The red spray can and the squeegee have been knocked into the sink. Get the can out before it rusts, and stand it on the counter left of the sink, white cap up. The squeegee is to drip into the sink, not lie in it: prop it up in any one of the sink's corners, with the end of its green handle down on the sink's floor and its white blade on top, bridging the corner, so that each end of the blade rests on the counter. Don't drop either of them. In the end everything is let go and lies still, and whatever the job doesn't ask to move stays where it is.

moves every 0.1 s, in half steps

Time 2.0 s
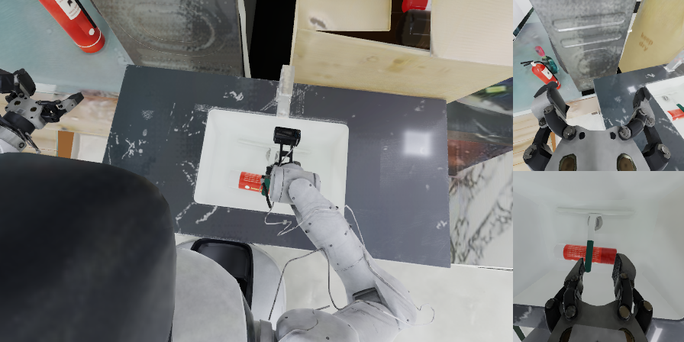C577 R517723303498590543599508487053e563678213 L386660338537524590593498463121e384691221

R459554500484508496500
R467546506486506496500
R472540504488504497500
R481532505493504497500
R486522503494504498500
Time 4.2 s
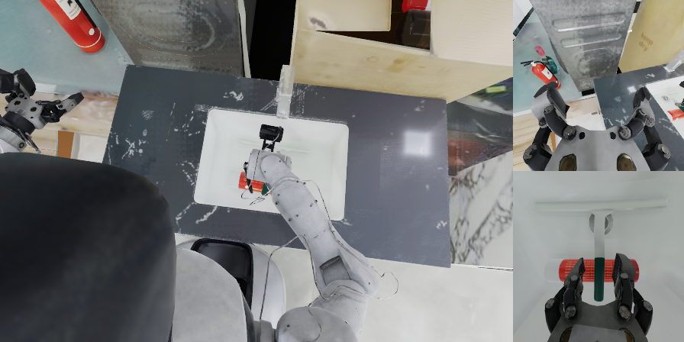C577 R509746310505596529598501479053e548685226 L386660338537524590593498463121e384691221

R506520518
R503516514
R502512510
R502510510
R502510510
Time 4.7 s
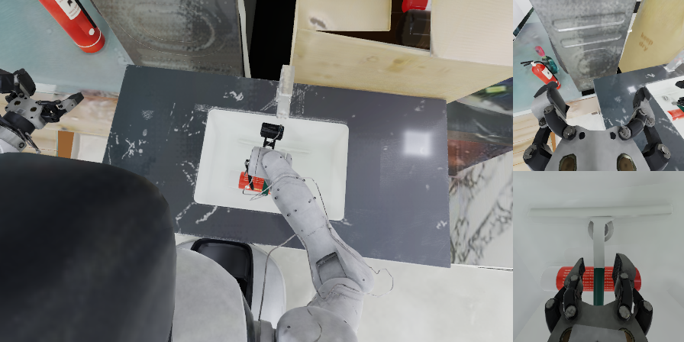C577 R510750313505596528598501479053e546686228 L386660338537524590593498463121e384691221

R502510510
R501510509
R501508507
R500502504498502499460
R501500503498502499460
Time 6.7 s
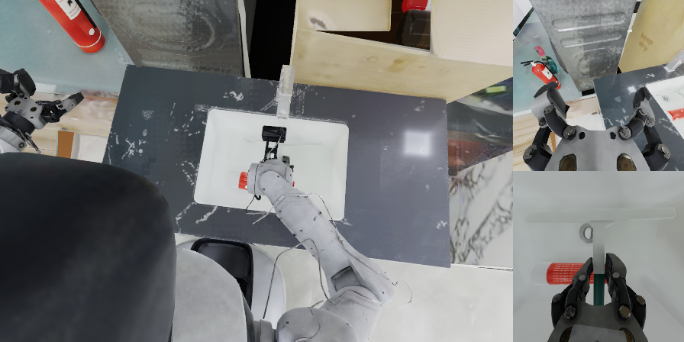C577 R517737311517587547598488487021e556682220 L386660338537524590593498463121e384691221

R550434475527486481490e545486430
R562430476526490485490e542482420
R574430475524496490490
R585430479521502496490
R588434481515506500490
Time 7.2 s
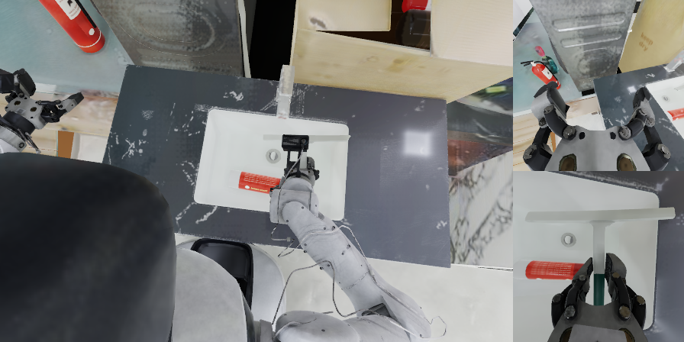C577 R535720306522573564598482488021e568675204 L386660338537524590593498463121e384691221

R581446482508510506490e527468437
R571456487503510508490e510482446
R566464487502512510490
R542476494503508503490
R543480492500508504490
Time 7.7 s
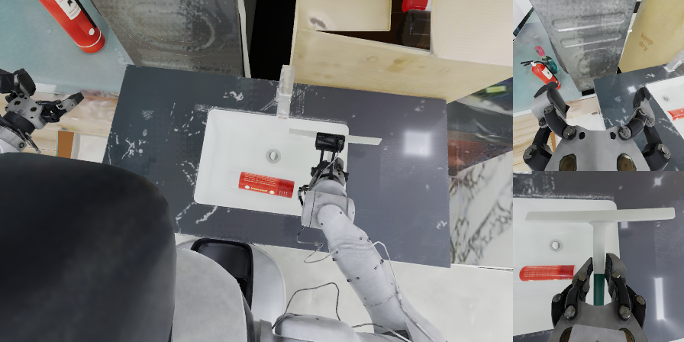C577 R550711303523573564597488480021e573668193 L386660338537524590593498463121e384691221

R551478487496512509490e498496473
R570468488498514510490e495498472
R569476486497514512490
R575482482495516511490
R573484481496514509490
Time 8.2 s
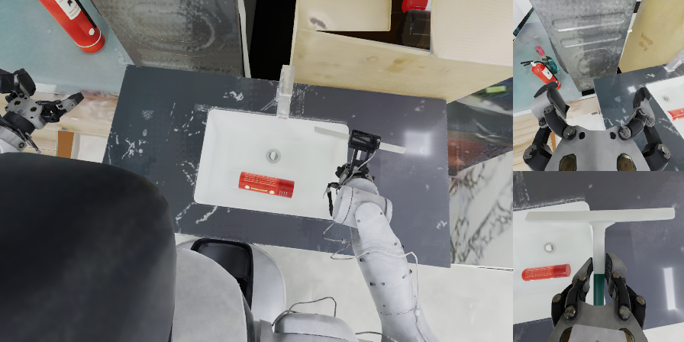C577 R567706300522577559595496469021e573666187 L386660338537524590593498463121e384691221

R574488479496512509490
R574494475494512508490
R574498473494514508490
R546498485498508506490
R543508481
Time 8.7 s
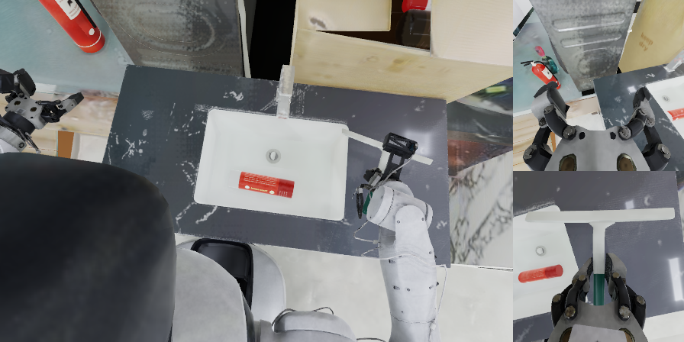C577 R582704295522581555593501462021e572665183 L386660338537524590593498463121e384691221

R548514473500502500490e493494471
R558518466e493494471
R535512478
R526516480
R522518483
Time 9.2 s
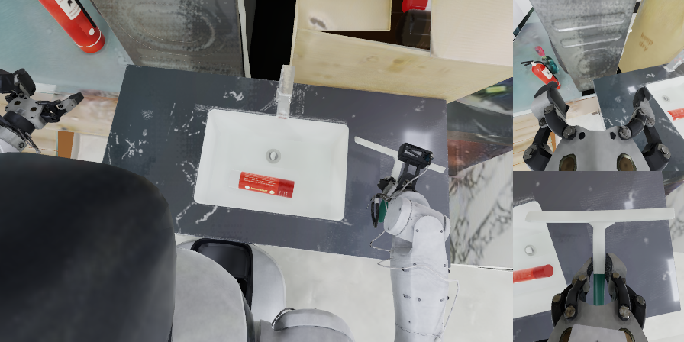C577 R592708290522580555592501461021e570665177 L386660338537524590593498463121e384691221

R523520482
R518516484
R512512488
R508514492
R503514497
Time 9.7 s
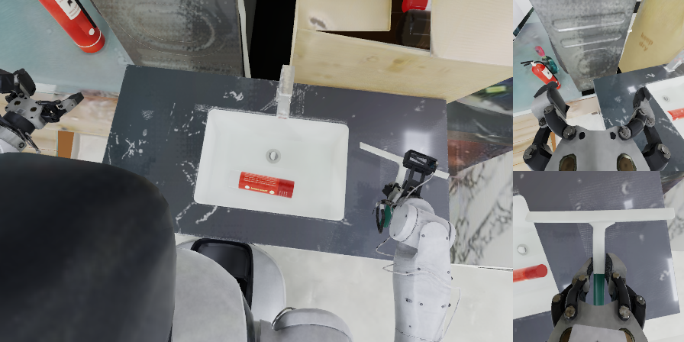C577 R595711287522581555592501461021e568666175 L386660338537524590593498463121e384691221

R502516496
R500516496
R502516496
R501512498
R499506497
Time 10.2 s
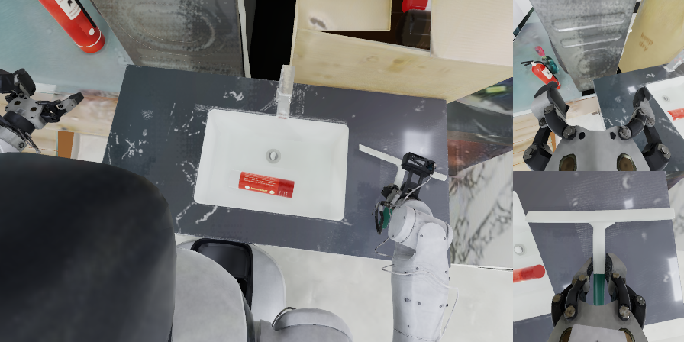C577 R596714287522581555592501461021e568666174 L386660338537524590593498463121e384691221

hold
hold
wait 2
R500506500497500501490
R500512500
R500510500
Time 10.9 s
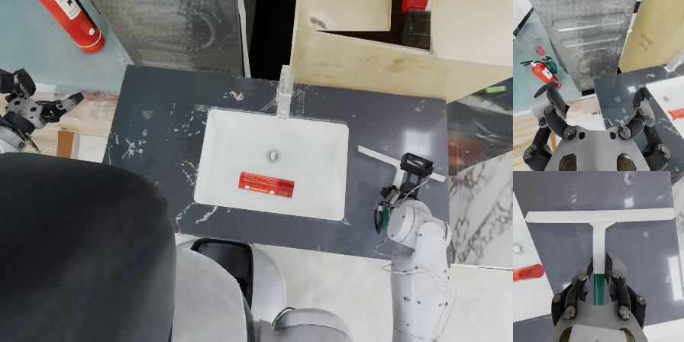C577 R595715286522581554592501461021e568666175 L386660338537524590593498463121e384691221

R500510500
R502512501
R502510501
R500510500
R502512501
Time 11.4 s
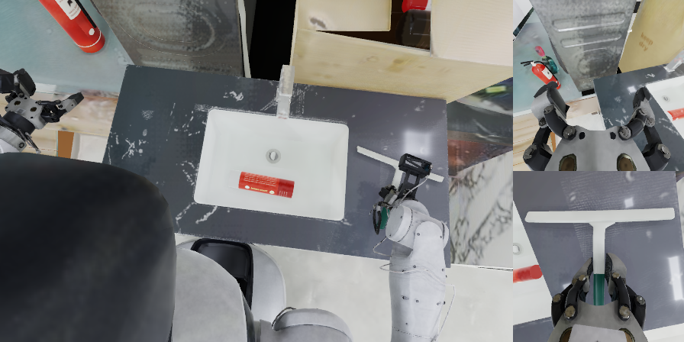C577 R595717286522581554592501461021e568667175 L386660338537524590593498463121e384691221

R501512498
R501512498
R501514498
R499514497
R500500500500500500490
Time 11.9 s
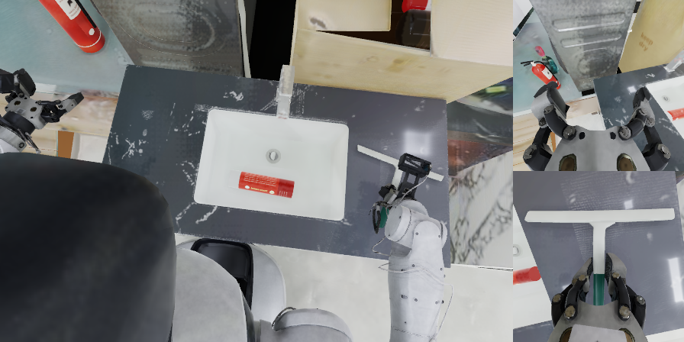C577 R596718287523580555592501461021e567667175 L386660338537524590593498463121e384691221

R500500500
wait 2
R500502500500500500532
R500502500500500500532
R500502500500500500527
R500502500500500500508
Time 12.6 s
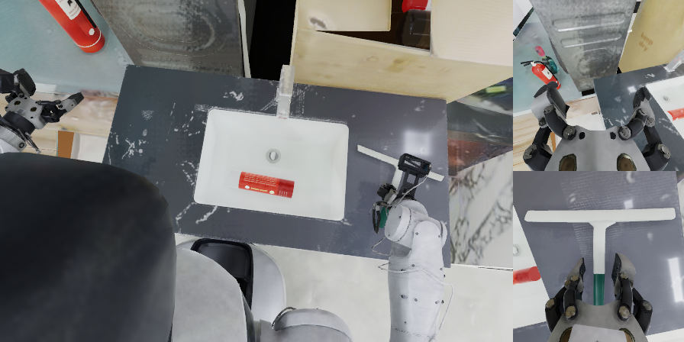C577 R596718287522581555592501461051e567667175 L386660338537524590593498463121e384691221

hold
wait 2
R501492498486500507500
R499482497471500512500
R505476504469500511500
R502482505469500513500
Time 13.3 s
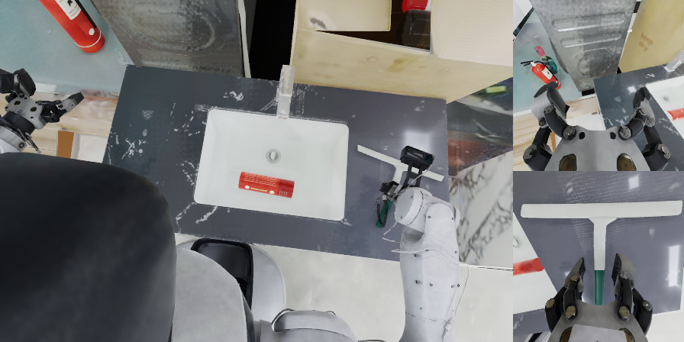C577 R595717286516590541592501461052e574662183 L386660338537524590593498463121e384691221

R504490502467500512500
R505490504467500512500e555416571
R504496502467500512500e547420574
R513496499466500509500
R506500500467500512500
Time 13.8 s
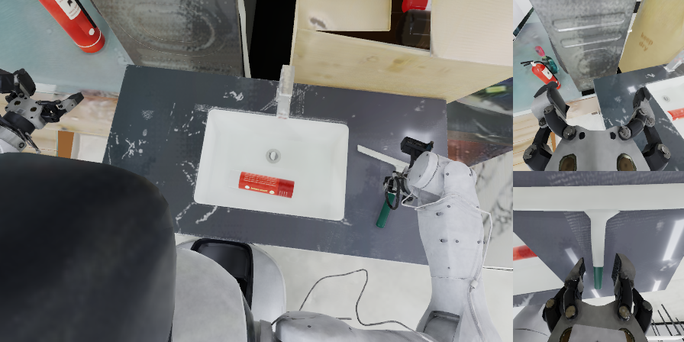C577 R595718285503600507592500461052e584648202 L386660338537524590593498463121e384691221

R501500509470502514500
R501502509476502511500
R509502504477500508500e508446564
R512504503480500507500
R509502504485502505500
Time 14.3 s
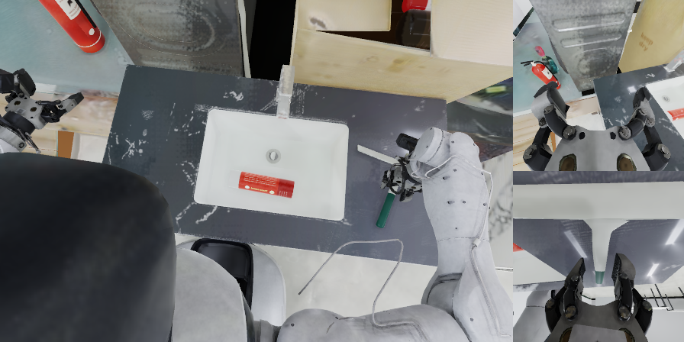C577 R595721285494599487592501461052e585641217 L386660338537524590593498463121e384691221

R505498504493502501500
R502498501
hold
hold
hold
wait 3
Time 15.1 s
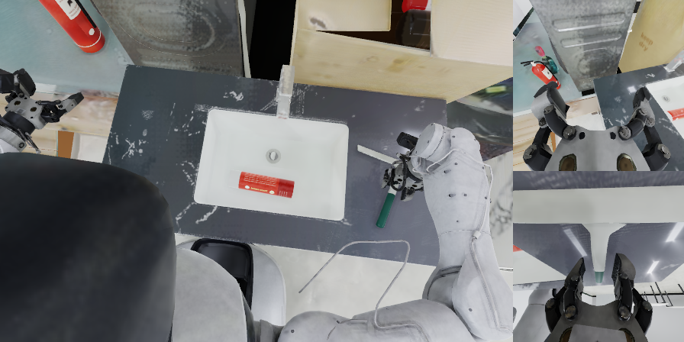C577 R595720286493599485592500461052e585639220 L386660338537524590593498463121e384691221

R500500500500500500460
R500500500500500500460
R500500500500500500461
R500500500500500500480
R500500500500500500481
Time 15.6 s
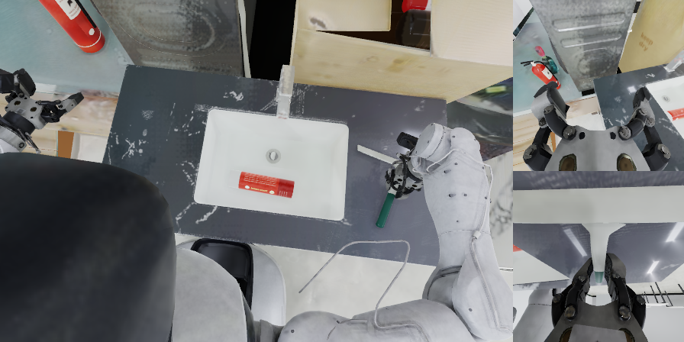C577 R595720286493599485592501461021e585639220 L386660338537524590593498463121e384691221

R500500500500500500481
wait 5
R499482502503498499490
R497466501504496500490
R473452512512490497490
R449446522520484493490
R433454526521482496490
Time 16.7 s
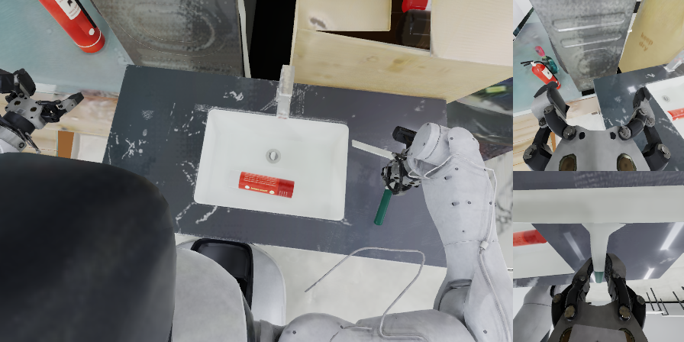C577 R588711288496600494595502468021e587635215 L386660338537524590593498463121e384691221

R435462525519486497490
R434468522517486496490
R433470524518484494490
R433474526518484494490
R433476524517486496490
